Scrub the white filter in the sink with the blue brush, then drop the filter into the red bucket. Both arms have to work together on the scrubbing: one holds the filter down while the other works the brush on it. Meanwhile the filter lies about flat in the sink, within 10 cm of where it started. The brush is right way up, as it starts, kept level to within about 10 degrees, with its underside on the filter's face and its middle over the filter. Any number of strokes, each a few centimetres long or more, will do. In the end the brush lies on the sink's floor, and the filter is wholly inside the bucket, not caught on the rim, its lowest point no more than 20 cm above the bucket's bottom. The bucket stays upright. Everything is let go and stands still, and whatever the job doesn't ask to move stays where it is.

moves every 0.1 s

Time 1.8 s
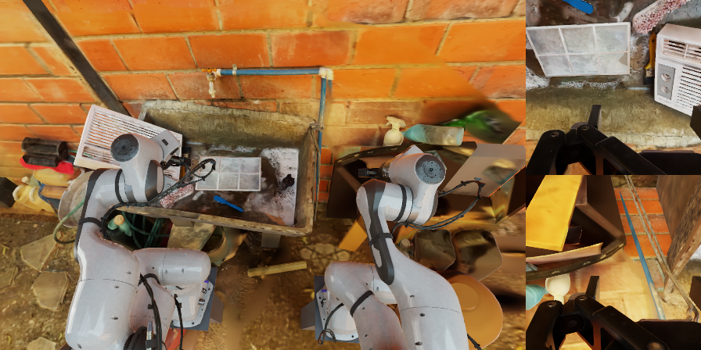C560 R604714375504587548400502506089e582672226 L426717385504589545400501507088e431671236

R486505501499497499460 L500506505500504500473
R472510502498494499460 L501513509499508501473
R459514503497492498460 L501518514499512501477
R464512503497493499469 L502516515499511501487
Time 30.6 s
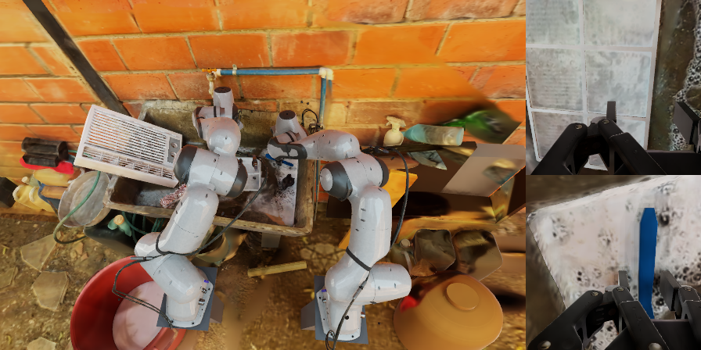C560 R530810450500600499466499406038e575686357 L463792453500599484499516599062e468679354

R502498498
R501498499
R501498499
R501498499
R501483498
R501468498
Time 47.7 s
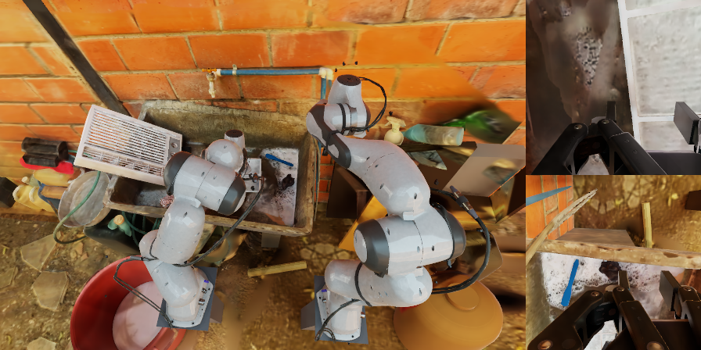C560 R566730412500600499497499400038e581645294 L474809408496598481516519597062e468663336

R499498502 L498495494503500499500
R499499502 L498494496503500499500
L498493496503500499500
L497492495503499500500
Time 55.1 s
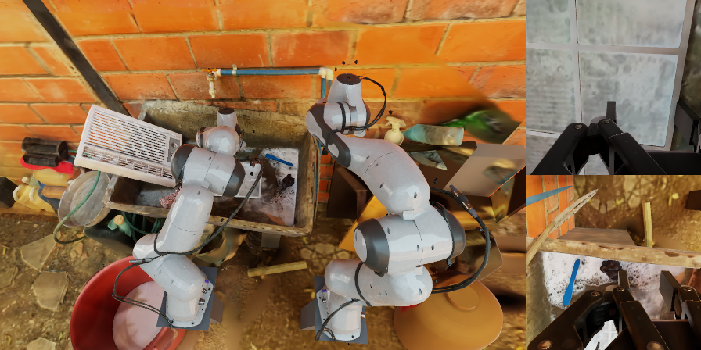C560 R566729412500600499497499400038e581645295 L467811440501599483504517598062e466678354

L502497469501504502500
L501497469501504502500
L501497469501504502500
L500497469502504502500
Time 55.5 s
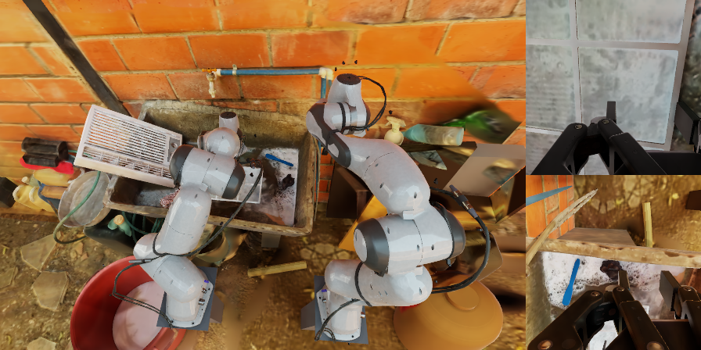C560 R566729412500600499497499400038e581645295 L469811434500598482507518598062e466674351

L501497469502504502500
L501497469502504502500
L501497469502504502500
L501497469502504502500
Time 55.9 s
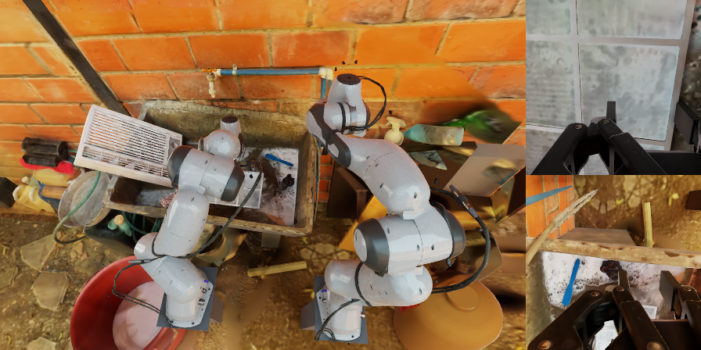C560 R566729412500600499497499400038e581645295 L471811428500598482509518598062e466671347

L501497469502504502500
L501497469501504502500
L501497470501504502500
L501497470502504501500
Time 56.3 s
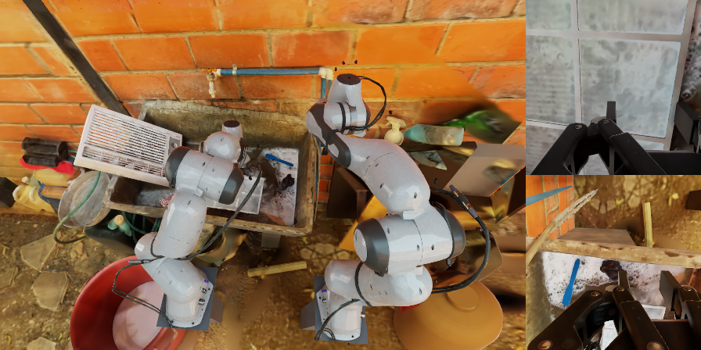C560 R566729412500600499497499400038e581645295 L473811422499598482512518598062e466668344

L501497471502504501500
L500497470502504502500
L498498469502503502500
L496498469502503502500
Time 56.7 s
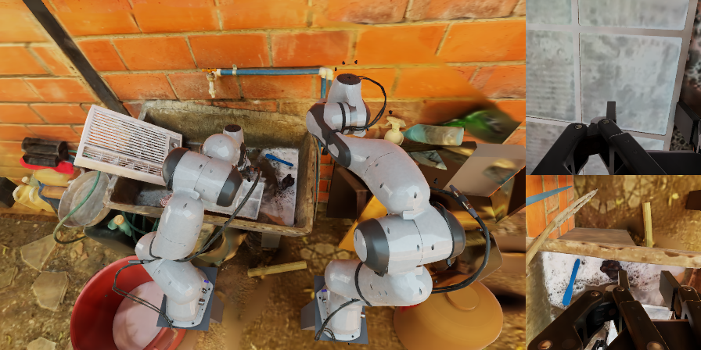C560 R566729412500600499497499400038e581645295 L474811416499598482515518597062e465666342

L496498474502502502500
L494496476
L494494477
L494492479
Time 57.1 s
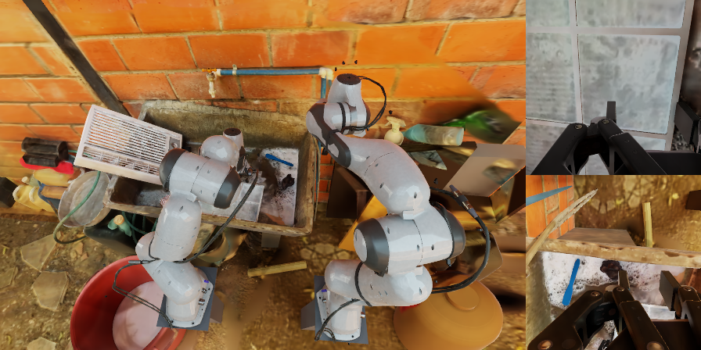C560 R566729412500600499497499400038e581645295 L473810412498598482516518597062e464664339

L495492483
L495489481
L494487475
L494488476
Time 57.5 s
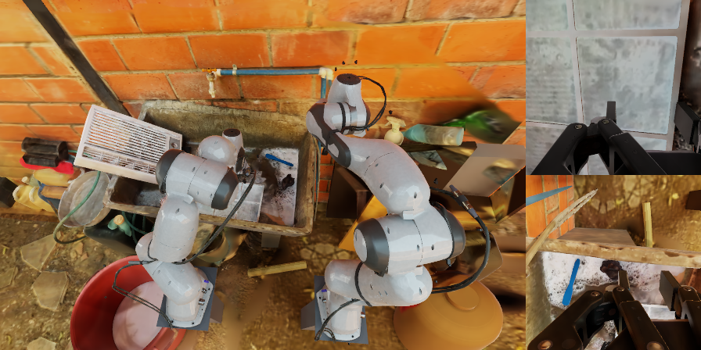C560 R566729412500600499497499400038e581645295 L473808411499599484517516597062e463662338

L494491476
L494495476
L494498476
L494499476
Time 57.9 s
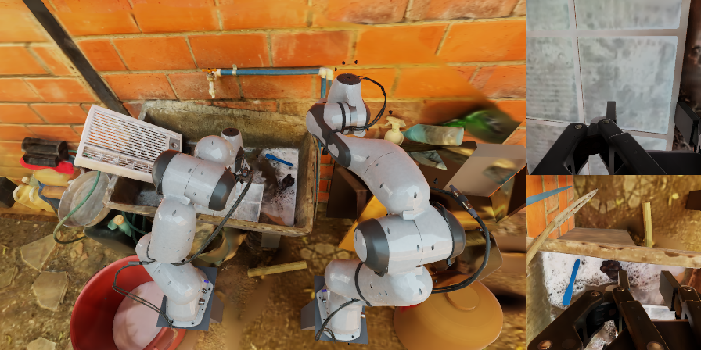C560 R566729412500600499497499400038e581645295 L473807411499599485516515597062e461660336

L494500476
L494500476
L494499476
L494494472498499503500
L493489468497499503500
L492483464497499502500
L491479459497500502500
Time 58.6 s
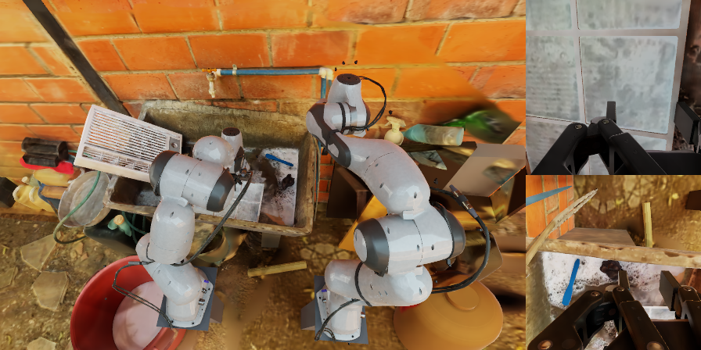C560 R566729412500600499497499400038e581645295 L473804411499599486516514598062e460659334

L490474454497500502500
L490472450497500502500
L489469446496499502500
L489467444496499501500
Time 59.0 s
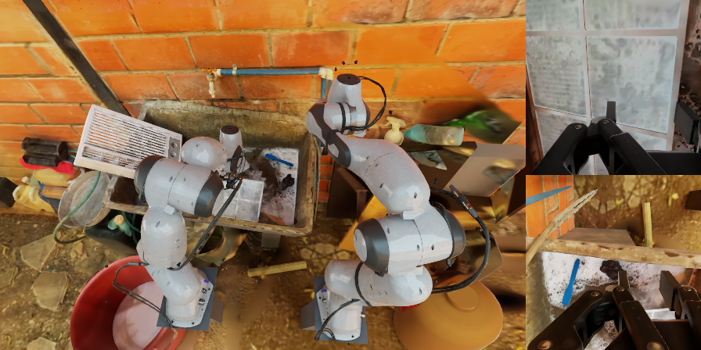C560 R566729412500600499497499400038e581645295 L473795408498599489516511598062e453653327

L488466441496499501500
L488466438496499501500
L487468436496499501500
L487470434496499501500
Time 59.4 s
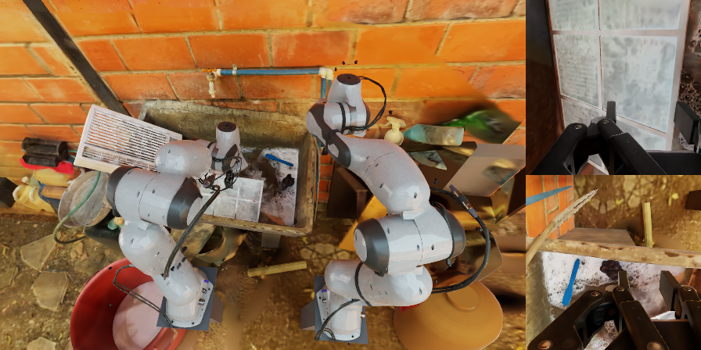C560 R566729412500600499497499400038e581645295 L472782402499600491516509598062e441648316

L487473432496500501500
L487476431497500501500
L487480430
L486482429498499501500
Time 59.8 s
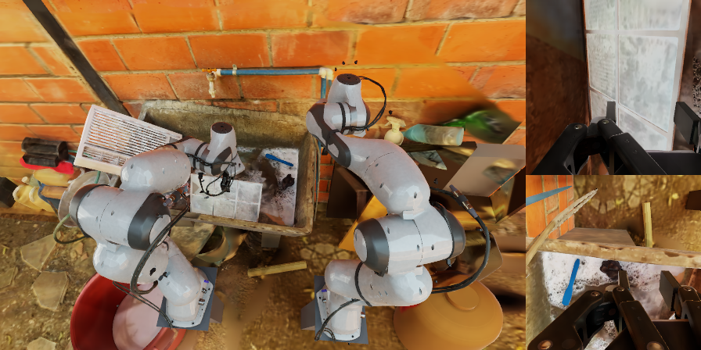C560 R566729412500600499497499400038e581645295 L470771391499600492516508598062e427645303

L486486428499499501500
L486490428
L485494428500500501500
L485497429501500501500
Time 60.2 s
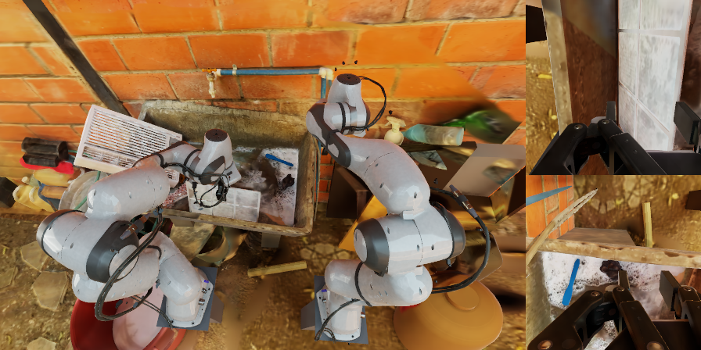C560 R566729412500600499497499400038e581645295 L468764377500600492516508598062e414648288

L485501430
L485504432
L485506435
L485508438
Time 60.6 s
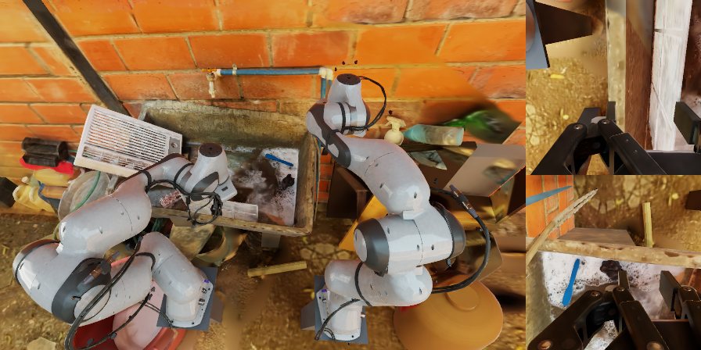C560 R566729412500600499497499400038e581645295 L466761360499600491517509598062e403655272

L488498456503499501500
L492486472503498500500
L496486487504498500500
L498491494503498500500
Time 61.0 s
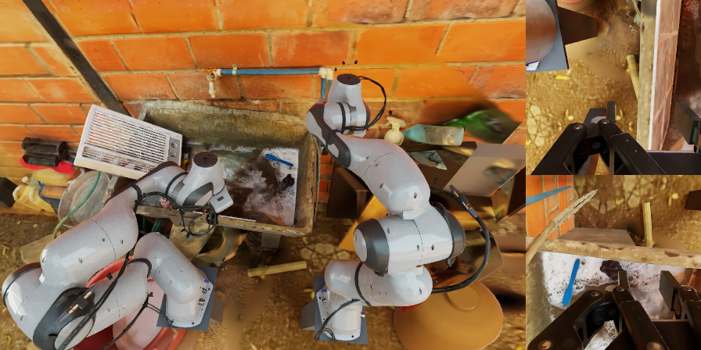C560 R566729412500600499497499400038e581645295 L463758352499600492517508598062e396663262

L497506500503499500500
L494518505504499500500
L492526509505499500500
L491531513506499500500
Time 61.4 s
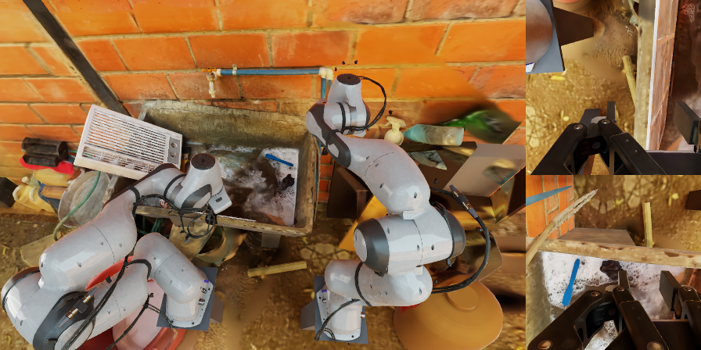C560 R566729412500600499497499400038e581645295 L462760353500600495515505599062e396663261

L493532517506500500500
L494530520506501500500e507487517
L498524524504501500500e510481527
L502519527
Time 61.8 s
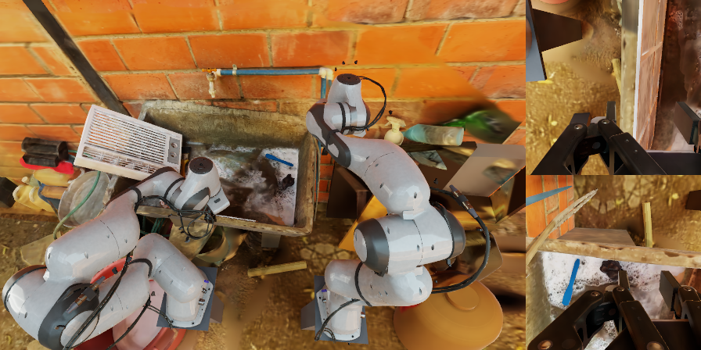C560 R566729412500600499497499400038e581645295 L460766358500600499514501599062e398661263

L505515528
L505511527
L505509525
L505507519
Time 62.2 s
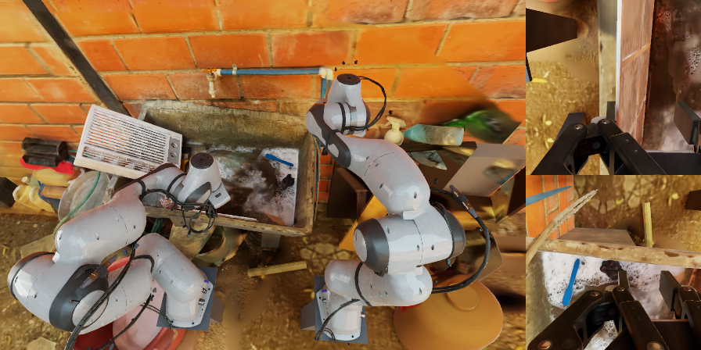C560 R566729412500600499497499400038e581645295 L460768364500600499514500599062e403656270

L506507516
L507506515
L507506514
L507506514
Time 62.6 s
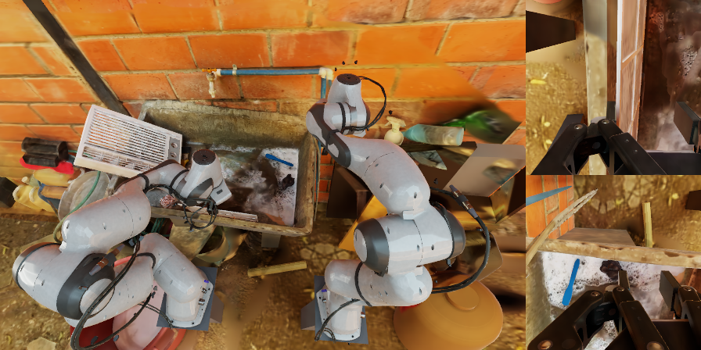C560 R566729412500600499497499400038e581645295 L461769367500600499514501599062e405653274

L506506514
L506506513
L506505510
L506505508
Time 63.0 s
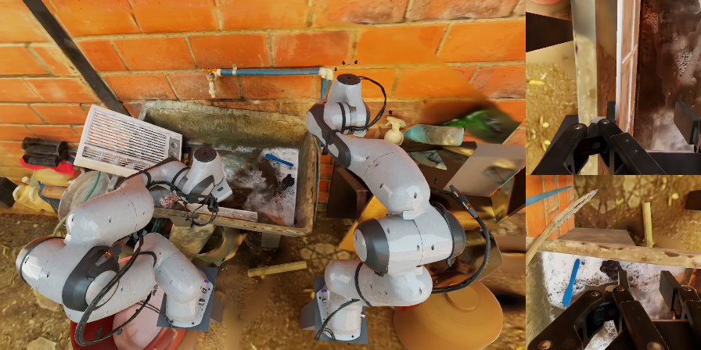C560 R566729412500600499497499400038e581645295 L461769370499600499514501599062e407652277

L506504505
L506504504
L506504504
L506504503
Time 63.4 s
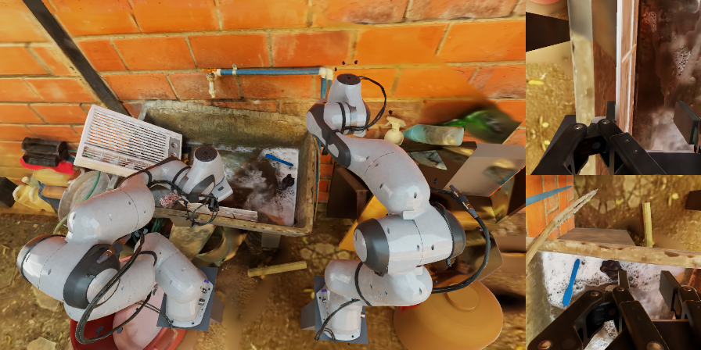C560 R566729412500600499497499400038e581645295 L461769371500600499514501599062e407651278

L504504503
L502503502
L501501501
hold
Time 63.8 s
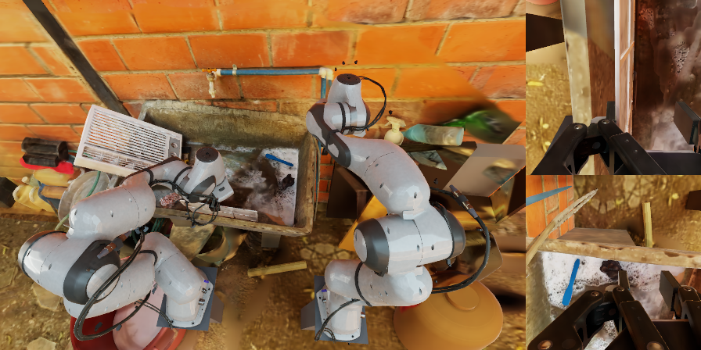C560 R566729412500600499497499400038e581645295 L462770371500600500516500599062e407651280

hold
hold
hold
L500500500500499500460
L500500500500500500460
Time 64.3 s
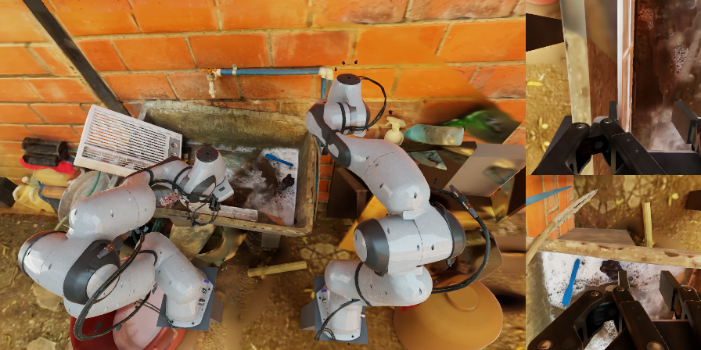C560 R566729412500600499497499400038e581645295 L462770371500600500516500599054e407651280

L500500500500500500460
L500500500500500500460
L500500500500500500461
L500500500500500500471
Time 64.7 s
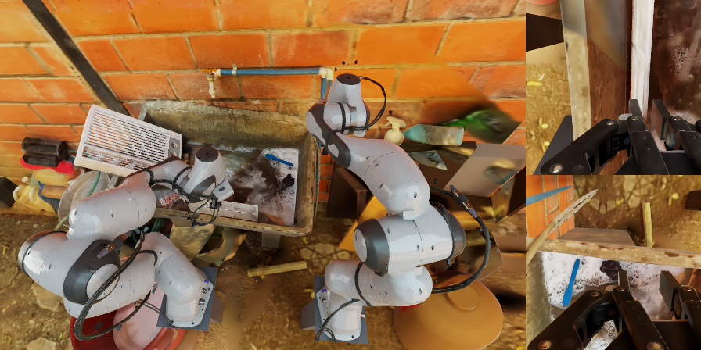C560 R566729412500600499497499400038e581645295 L462770371500600500516500599014e407651280

L500500500500500500480
L500500500500500500491
L500500500500500500495
L500500500500500500495
L500500499500500500495
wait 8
L500485501
L500471502
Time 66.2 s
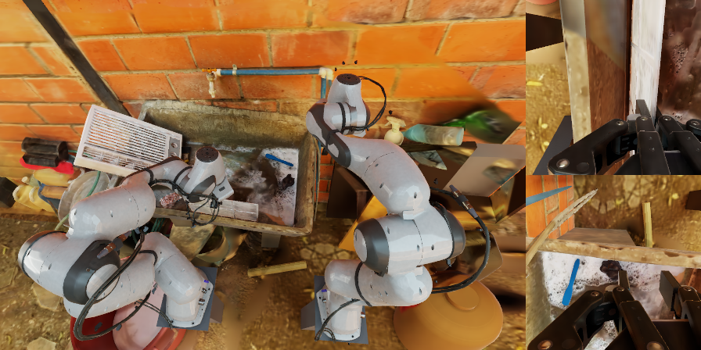C560 R566729412500600499497499400038e581645295 L462769372500600500516500599005e406651279

L498452503
L496439503
L494428503
L492423502
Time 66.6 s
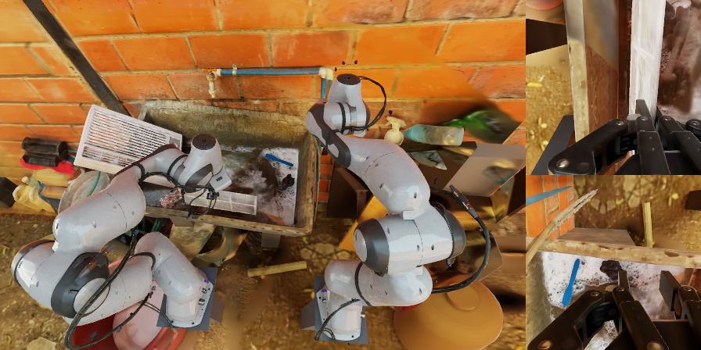C560 R566729412500600499497499400038e581645295 L460753375498600502515499599005e402654274

L491420501
L491420501498501498495
L492420501498502498495
L492421501497503498495
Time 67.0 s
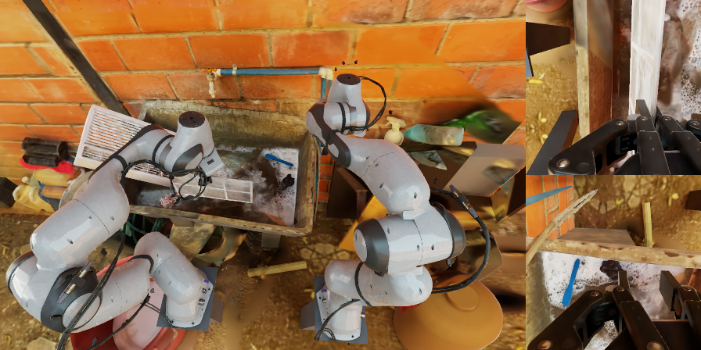C560 R566729412500600499497499400038e581645295 L456730377499600503513497599005e399658270

L497444499497503499495
L501467497497503499495
L505486495496503499495
L506495493496503499495
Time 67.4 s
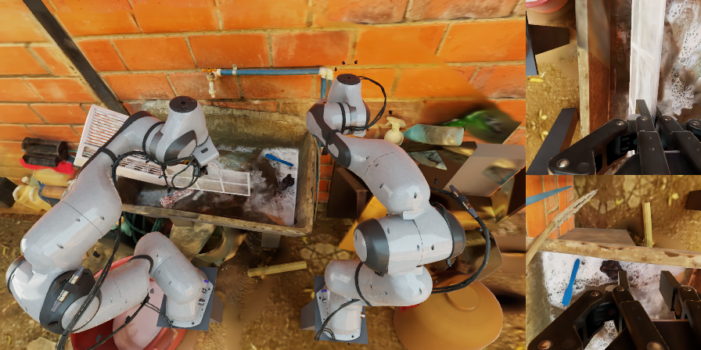C560 R566729412500600499497499400038e581645295 L454720378499600503513497599005e399658269

L506497494496503499495
L505496494496503499495
L504496496497503500495
L502497498
